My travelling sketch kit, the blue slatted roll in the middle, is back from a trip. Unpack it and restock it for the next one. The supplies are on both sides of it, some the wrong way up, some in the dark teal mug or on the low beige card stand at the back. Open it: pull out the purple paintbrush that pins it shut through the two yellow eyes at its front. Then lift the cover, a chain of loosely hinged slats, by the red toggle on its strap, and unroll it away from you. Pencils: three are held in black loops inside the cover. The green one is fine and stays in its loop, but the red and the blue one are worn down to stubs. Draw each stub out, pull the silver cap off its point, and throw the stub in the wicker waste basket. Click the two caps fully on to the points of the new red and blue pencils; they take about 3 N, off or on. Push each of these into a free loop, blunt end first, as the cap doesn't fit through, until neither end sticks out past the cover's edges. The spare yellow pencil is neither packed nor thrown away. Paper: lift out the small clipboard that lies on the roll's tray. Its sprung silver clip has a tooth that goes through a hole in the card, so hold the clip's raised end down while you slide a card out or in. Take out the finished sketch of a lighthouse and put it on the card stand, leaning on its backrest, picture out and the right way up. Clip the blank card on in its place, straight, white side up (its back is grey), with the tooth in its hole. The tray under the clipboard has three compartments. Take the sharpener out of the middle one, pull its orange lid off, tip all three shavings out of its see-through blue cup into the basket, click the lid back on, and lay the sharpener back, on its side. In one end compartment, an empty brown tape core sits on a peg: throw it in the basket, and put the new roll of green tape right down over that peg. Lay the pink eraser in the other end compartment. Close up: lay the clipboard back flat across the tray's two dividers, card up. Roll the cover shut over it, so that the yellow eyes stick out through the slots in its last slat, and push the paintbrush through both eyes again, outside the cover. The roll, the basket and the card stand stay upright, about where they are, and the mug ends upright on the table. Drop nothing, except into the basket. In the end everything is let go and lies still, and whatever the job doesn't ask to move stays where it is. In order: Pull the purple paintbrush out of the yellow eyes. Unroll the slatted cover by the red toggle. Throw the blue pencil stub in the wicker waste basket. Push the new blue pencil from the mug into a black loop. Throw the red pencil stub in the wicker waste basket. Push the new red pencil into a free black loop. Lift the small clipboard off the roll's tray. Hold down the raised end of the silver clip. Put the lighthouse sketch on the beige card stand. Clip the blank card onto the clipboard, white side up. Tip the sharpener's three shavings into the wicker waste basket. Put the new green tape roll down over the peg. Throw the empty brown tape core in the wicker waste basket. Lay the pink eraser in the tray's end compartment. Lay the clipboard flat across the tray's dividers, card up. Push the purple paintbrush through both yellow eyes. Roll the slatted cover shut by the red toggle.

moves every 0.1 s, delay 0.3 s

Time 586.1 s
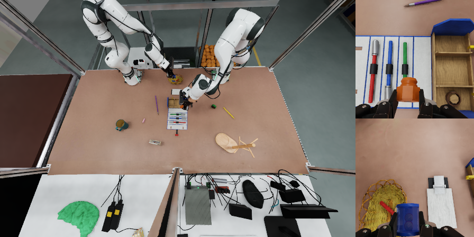C570 R484721448549587499495502400032e370593472 L506724359466594502504499600032e595603435

R488501521497499506490
R490508513497500511490
R491519505498500518490
R494525500499500523490
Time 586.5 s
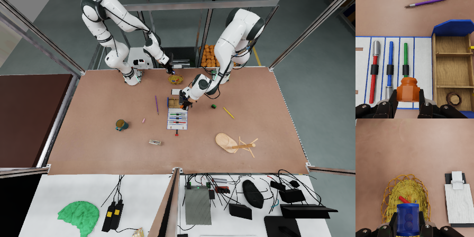C570 R482722460548588500496502400032e368593475 L506723359466594502504500600032e595603435

R499517496499500517490
R506517497501501516490
R509519500502500515490
R509522503503500516490
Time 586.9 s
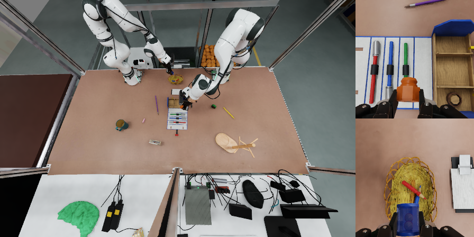C570 R478728462530595497495499400032e370594476 L506723359466594502504500600032e595603435

R511517504504500512490
R512514504505500516490
R511512504504499520490
R511507503503500516490
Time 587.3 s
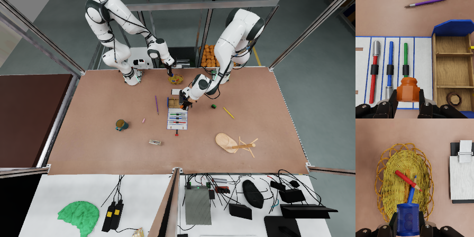C570 R477733461516599496495497400032e377595470 L506723359466594502504500600032e595603435

R514506502503500518490
R512507500503500521490
R511506501502500525490
R514505502503500526490
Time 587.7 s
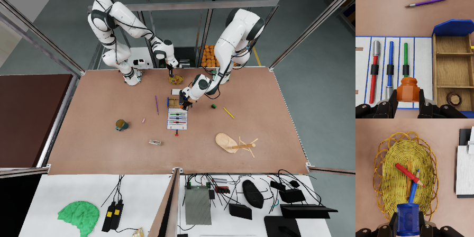C570 R477736461500600498495498400032e385597460 L506723358466594502504500600032e595603435

R516505502503500527490
R516506500502501527490
R517506499502501527490
R517505498501501527490
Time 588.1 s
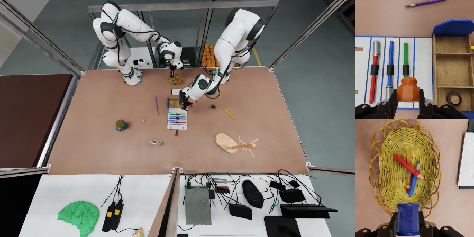C570 R477736462473596501496499400032e397605448 L506723358466594502504500600032e595603435

R516505497500500519490
R515504496499500511490
R512503495499500505490
R507498493498500502490
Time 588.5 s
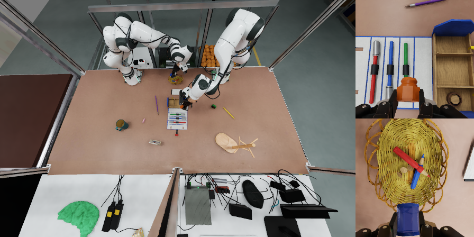C570 R478737463451587503496501400032e410615442 L506723358466594502504500600032e595603435

R506495491497500501490
R505494492497500501490
R505496494
R503499498
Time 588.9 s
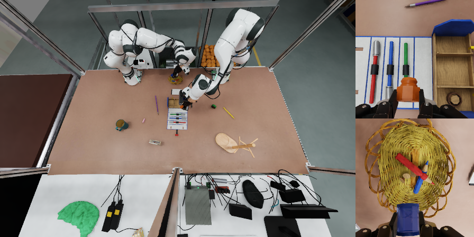C570 R480739463445584504495502400032e416622441 L506723358466594502504500600032e595603435

R502502501
R501503502
R500503502
hold
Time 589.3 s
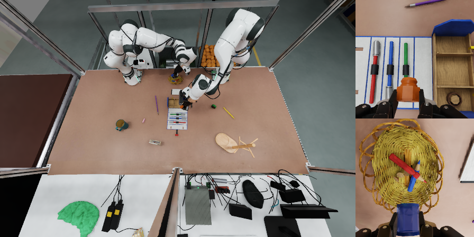C570 R481737461445583502495500400032e417623441 L506723358466594502504500600032e595603435

hold
hold
R500498499
hold
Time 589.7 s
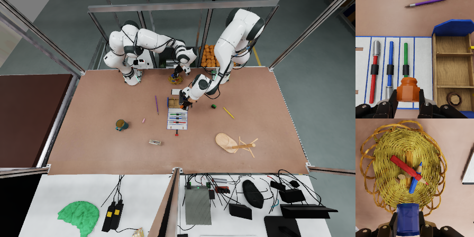C570 R481738462444583503495500400032e417624440 L506723358466594502504500600032e595603435

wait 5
R494491493499499494490
R490483487499499489490
R482480474497498484490
R471480462495497482490
R462481455494495482490
R456485453493494483490
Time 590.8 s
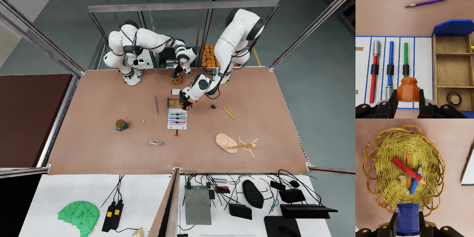C570 R483736460450587504494501400032e413620440 L506723358466594502504500600032e595603435

R454489455493494483490
R455491457493495484490
R462492467495496487490
R466490465494497487490
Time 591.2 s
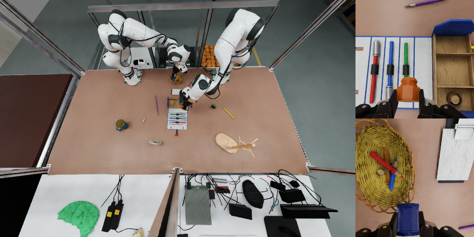C570 R477731447466594498497497400032e398607443 L506723358466594502504500600032e595603435

R470489463494496486490
R472487457493496484490
R474488463494497487490
R477485459495498486490
